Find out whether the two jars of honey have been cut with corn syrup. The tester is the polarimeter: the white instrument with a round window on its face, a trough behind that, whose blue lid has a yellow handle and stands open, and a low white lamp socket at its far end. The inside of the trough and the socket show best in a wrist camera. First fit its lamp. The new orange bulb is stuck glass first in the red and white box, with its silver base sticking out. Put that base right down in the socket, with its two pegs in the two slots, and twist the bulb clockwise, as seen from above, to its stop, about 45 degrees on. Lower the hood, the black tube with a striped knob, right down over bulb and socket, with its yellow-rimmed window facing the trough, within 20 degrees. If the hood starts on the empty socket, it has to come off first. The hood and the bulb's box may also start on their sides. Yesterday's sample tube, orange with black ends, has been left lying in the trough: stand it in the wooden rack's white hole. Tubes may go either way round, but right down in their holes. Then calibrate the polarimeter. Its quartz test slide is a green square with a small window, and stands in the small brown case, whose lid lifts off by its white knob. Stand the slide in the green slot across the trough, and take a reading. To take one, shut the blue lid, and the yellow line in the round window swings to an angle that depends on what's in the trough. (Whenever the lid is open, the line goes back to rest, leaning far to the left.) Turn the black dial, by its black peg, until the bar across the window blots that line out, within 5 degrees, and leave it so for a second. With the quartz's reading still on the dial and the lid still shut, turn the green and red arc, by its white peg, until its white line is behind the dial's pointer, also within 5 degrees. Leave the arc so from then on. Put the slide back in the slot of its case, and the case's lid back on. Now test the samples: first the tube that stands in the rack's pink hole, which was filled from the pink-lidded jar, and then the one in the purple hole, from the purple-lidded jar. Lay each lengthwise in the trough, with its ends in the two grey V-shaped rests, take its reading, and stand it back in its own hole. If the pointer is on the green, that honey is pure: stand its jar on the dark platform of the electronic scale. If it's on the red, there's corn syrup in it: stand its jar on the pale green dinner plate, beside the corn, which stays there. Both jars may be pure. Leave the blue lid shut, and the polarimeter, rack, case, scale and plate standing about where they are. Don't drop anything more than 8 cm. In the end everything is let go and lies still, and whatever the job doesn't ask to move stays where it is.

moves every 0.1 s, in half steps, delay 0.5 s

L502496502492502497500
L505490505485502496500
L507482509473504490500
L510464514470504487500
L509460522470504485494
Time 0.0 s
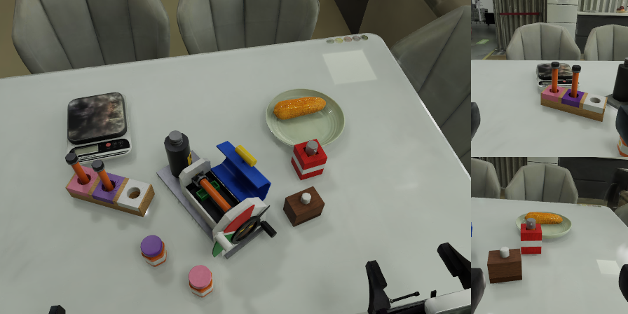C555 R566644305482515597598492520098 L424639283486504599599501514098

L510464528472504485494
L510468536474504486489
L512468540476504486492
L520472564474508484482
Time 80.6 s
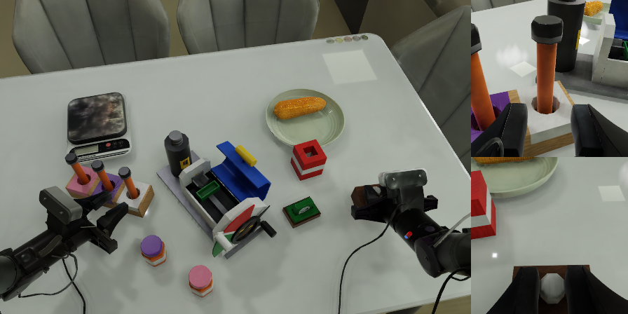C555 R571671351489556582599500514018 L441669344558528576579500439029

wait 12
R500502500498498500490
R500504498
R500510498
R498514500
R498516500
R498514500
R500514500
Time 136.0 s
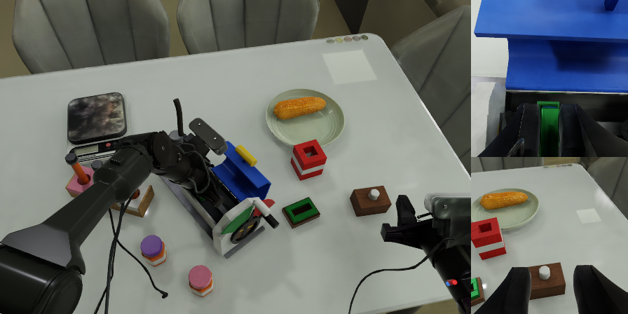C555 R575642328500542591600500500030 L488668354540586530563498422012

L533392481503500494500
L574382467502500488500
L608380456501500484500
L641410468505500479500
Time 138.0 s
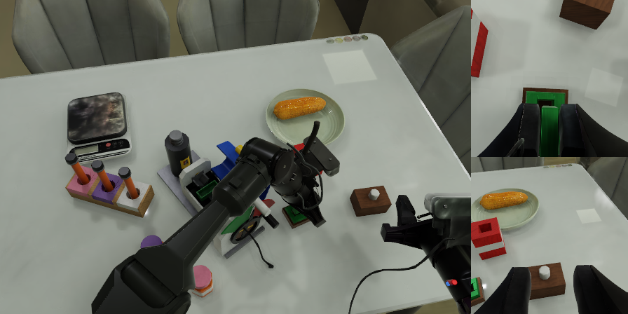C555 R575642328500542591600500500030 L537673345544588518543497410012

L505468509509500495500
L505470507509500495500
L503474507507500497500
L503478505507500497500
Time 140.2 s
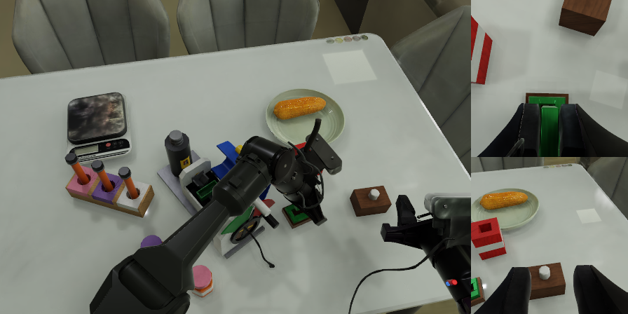C555 R575642328500542591600500500030 L538670346545587521542500409012

L495518503
L497516504
L497516504
L496520501
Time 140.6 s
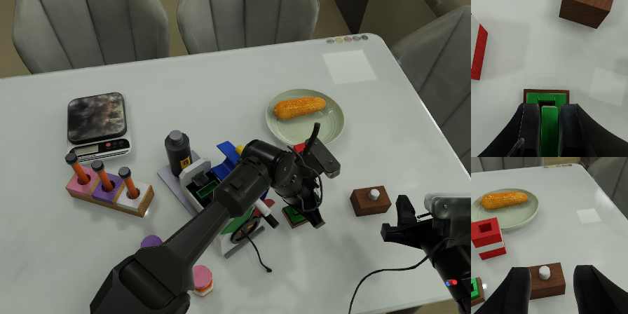C555 R575642328500542591600500500030 L537673346544587520542499409012

L496522501
L498522502
L498520502
L498514502
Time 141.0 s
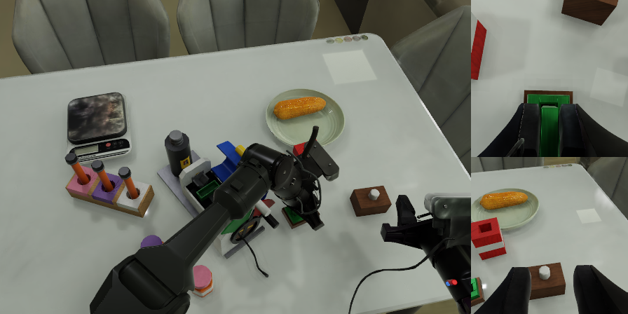C555 R575642328500542591600500500030 L537675346544587520542500409012

L498514502
L498510502
L498508502
L498508502
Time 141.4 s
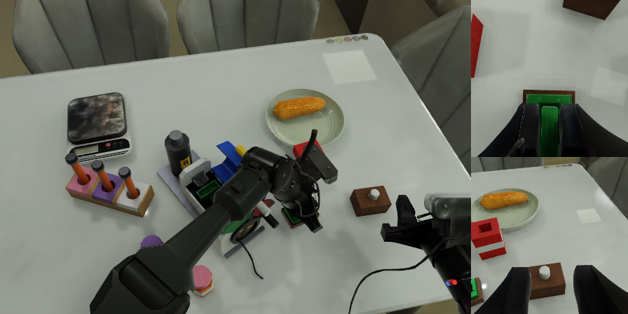C555 R575642328500542591600500500030 L537677346544588520542500409012

L498508502
L498508500
L498508500
L498506500
L498506498
L498506498
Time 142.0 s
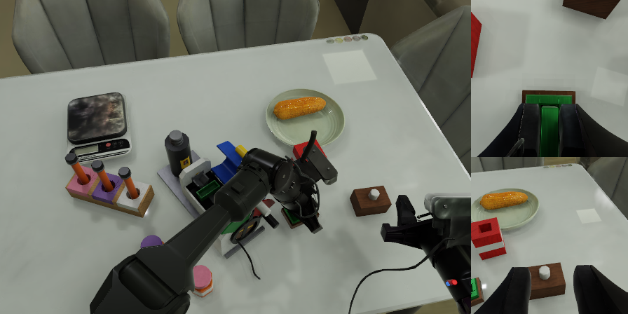C555 R575642328500542591600500500030 L537678346544587520542500409012

L500506498
L498506498
L498506500
L498506500
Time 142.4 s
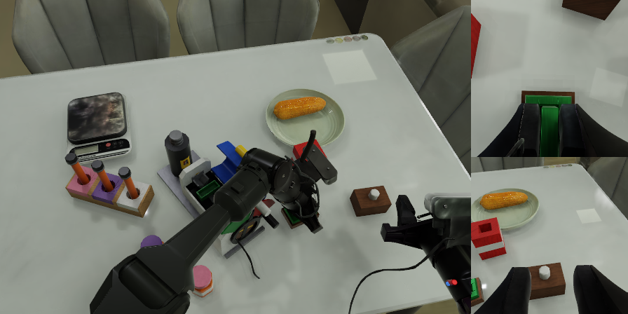C555 R575642328500542591600500500030 L537678346545587520542499409012

L498504498
L498504498
L498504500
L498504500
L498504498
L500504498
L500504498
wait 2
L498502500500500500514
L498502500500500500514
L500500500500500500508
hold
L502496500
hold
R501512506496498499500 L500482500
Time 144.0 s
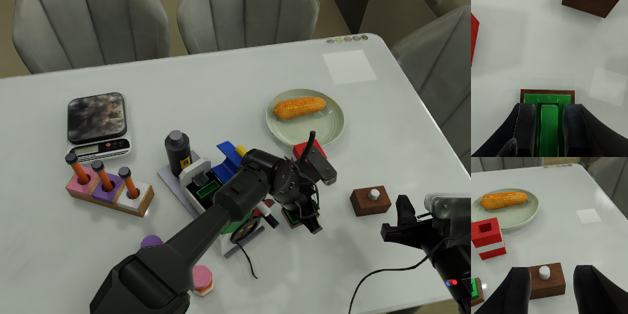C555 R575642328500542591600500500030 L537679346544587520542499409021

R500522512492498497500 L500468500
R500554522487492494505 L498446500
R503580533483486491505 L498428502
R502598539483482493500 L502412514519500495500
R498608536482480499500 L506406527535502493500
R494588536488484502500 L495406532543502495500
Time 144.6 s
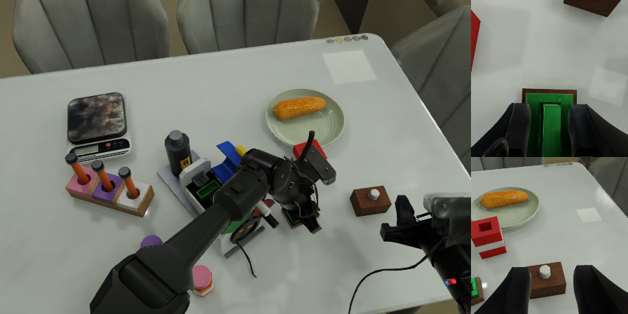C555 R574643329500543590600500500030 L537679346544588519542499409025

R494564538493488503500 L487398530545502495500
R495534532500494500500 L446394508522492500500
R502512529 L410392492502482502500
R503498517 L375396482488468502500
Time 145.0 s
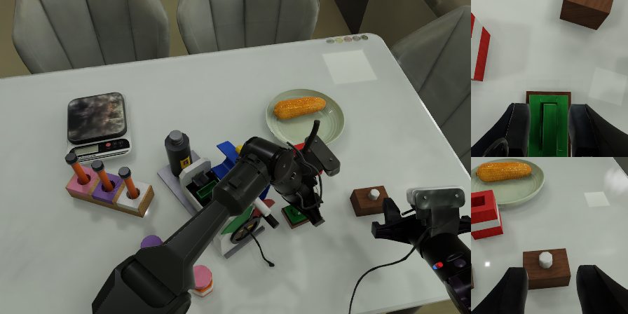C555 R574657335494553584600499507034 L537670347544587521541501409025

R503492509 L346404486481456503500
R500488502 L334420486484448499500
R500488502 L331434483486442498500
R500488500 L329448483493440495500
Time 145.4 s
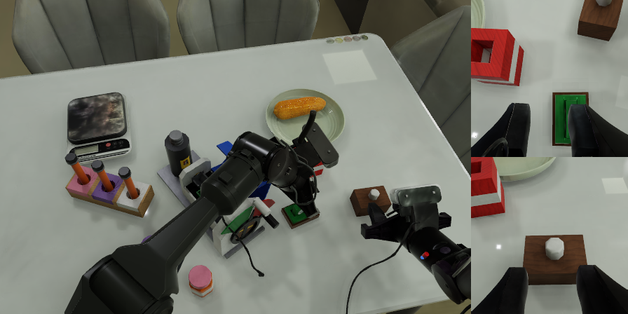C555 R573669340487559580599501515034 L532658348544583533541514410025

R502488500 L327454483497438493500
R500488500 L330460485504436490500
R500490500 L336462488510436489500
R500492500 L359470494513444492500
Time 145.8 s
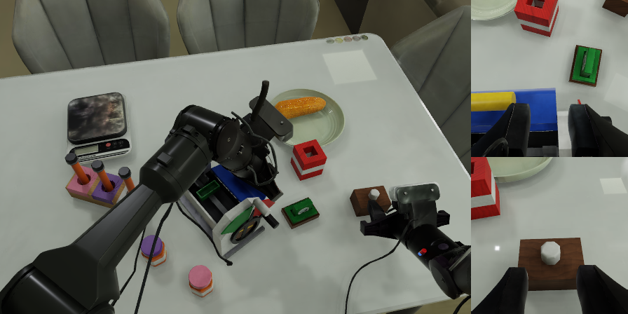C555 R573670342488558580599501514034 L508643345535587534561506421025

R500496500 L381476497513452492500
L416488505511466496500
L442496509509476497500
L468504513506486501500
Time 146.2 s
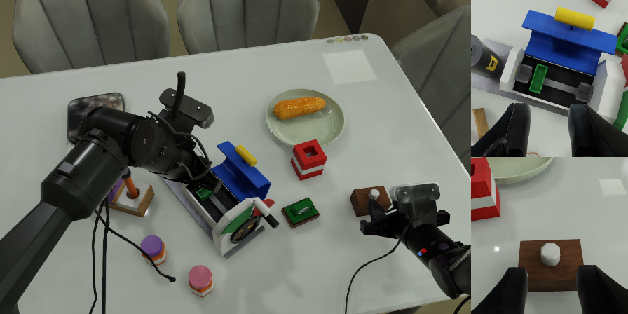C555 R573669342488558581599501514034 L479634340526587542584501446025

L483508516504492503500
L491510517
L493512517
L493512517
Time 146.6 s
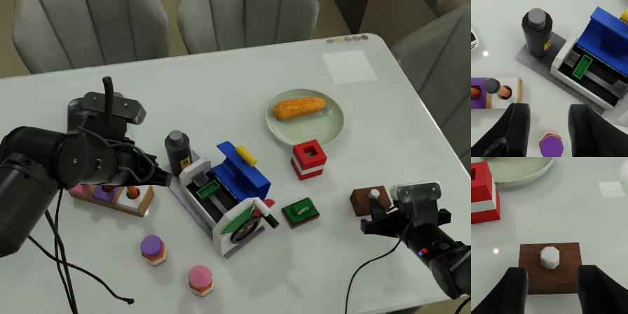C555 R573668342488557581599501514034 L461628337518583552595499469025

L493512519
L496510515
L496512512
L499508508
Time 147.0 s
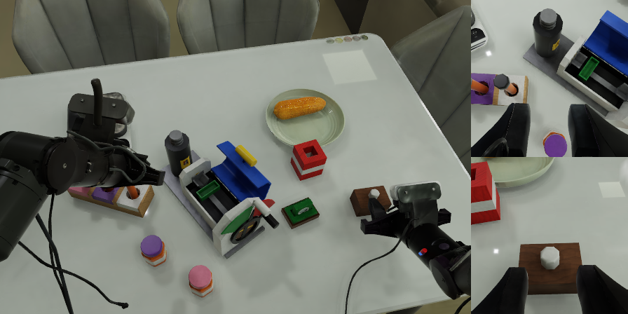C555 R573668342488557581599501514034 L459627336517582554596498472025

L499504504
hold
hold
hold
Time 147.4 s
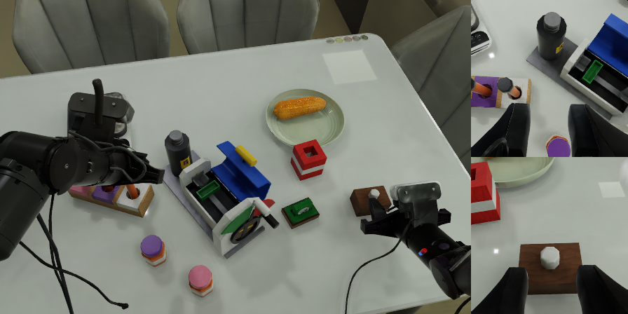C555 R573668342488557581599501514034 L458628337516582555596500473025

R499506508
R495512517
R492524537
R492532553
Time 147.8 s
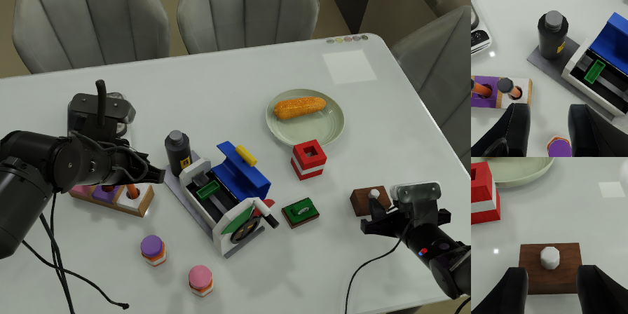C555 R573668342488557581599501514034 L458629338515582555596500473025

R494528550
R496520540
R498508524
R499502516
R500498510
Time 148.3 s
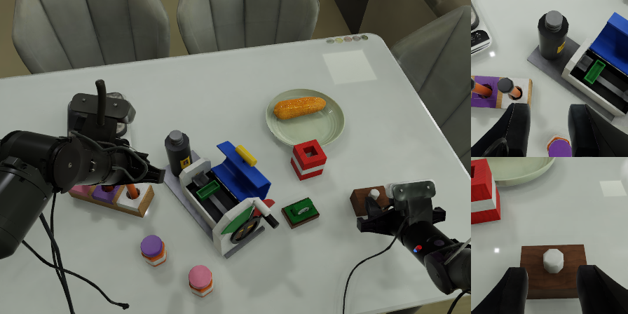C555 R572672346488558581599501514034 L458629338515582555596500473025

R501498508
R499498508
R499498508
R501498506
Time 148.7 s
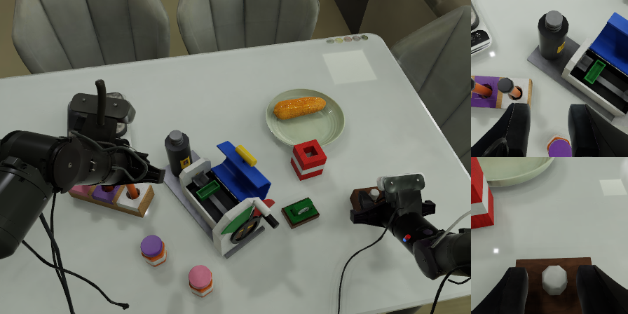C555 R571675350488558581599501513034 L458629338515582555596500473025

R501498504
hold
hold
hold
hold
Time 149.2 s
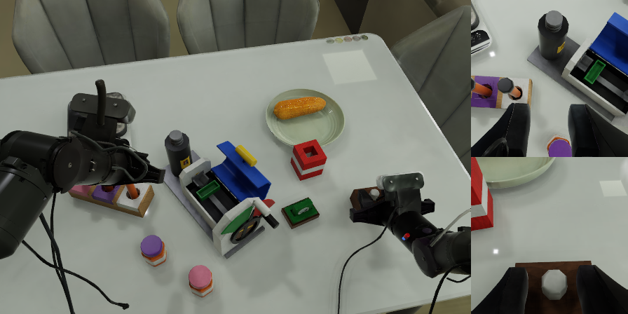C555 R571675351488557581599501514034 L458629338515582555596500473025

R500500500500500500466
R498500500500500500466
R500500500500500500481
R500500500500500500483
R500500498500500500483
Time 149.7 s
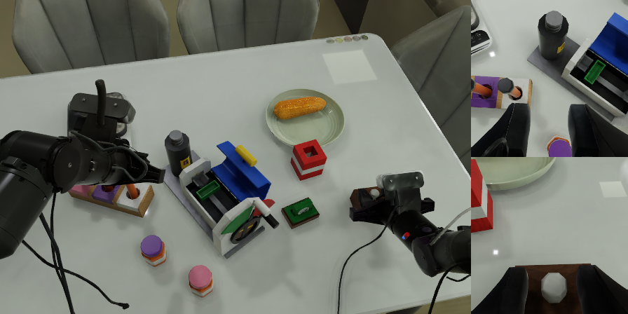C555 R571674351488557581599501514034 L458629338515582555596500473025

R500500500500500500483
R500484500
R500468500
R498436500
